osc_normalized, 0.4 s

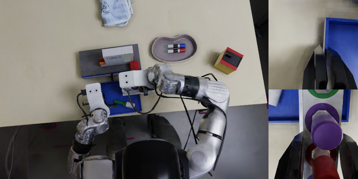R 254 -4 81, -2 35 -94, 100 4 -1, 30. L 249 151 16, 68 5 -73, 6 -100 -1, 3. Camera 114 31 921, 15 -1 -99, -7 -100 0

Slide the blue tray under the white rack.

[0.000, 0.000, 0.000, 0.000, 0.000, 0.000, 0.63, 0.010, 0.015, 0.010, 0.002, -0.011, 0.008, 0.35]
